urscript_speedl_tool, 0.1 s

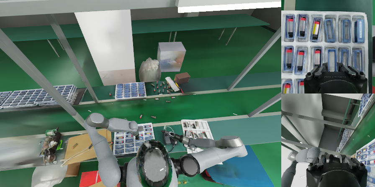R 183 1055 403, -93 -11 36, -2 97 24, 37. L -50 1233 392, 16 99 -2, 13 -4 -99, 26. Camera 1298, -2 77 64, 100 3 0

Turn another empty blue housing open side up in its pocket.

speedl(in_tool([0.000, 0.000, 0.000, 0.00, 0.00, 0.00]), a=5) # right
rq_move(160) # right
speedl(in_tool([-0.002, 0.008, 0.026, 0.06, -0.09, 0.12]), a=5) # left
rq_move(205) # left
